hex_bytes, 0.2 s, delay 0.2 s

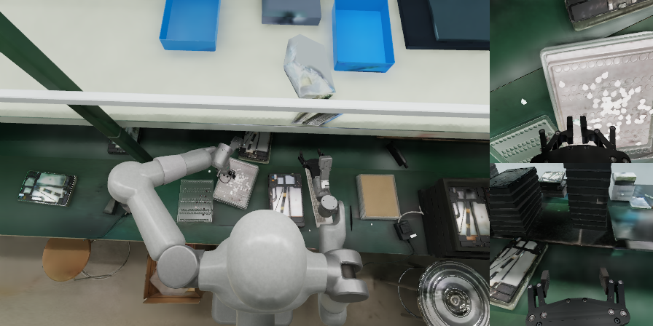R 277 1084 388, -11 29 95, 99 -1 12, 71. L -95 1204 328, 0 100 0, 91 0 -41, 10. Camera 1282, -1 95 30, 100 1 0

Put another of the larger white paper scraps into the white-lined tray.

8008008008008008000007FF84484C7F9800803F35
